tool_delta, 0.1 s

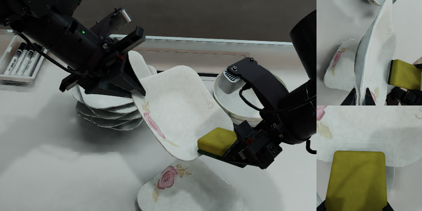R 119 421 302, -50 85 16, 67 27 70, 47. L -35 392 389, 67 74 0, 74 -66 -13, 9. Camera 609, 0 74 68, 100 0 0

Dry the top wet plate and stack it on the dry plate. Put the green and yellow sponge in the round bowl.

R503502509498499500456 L500500500500500500491
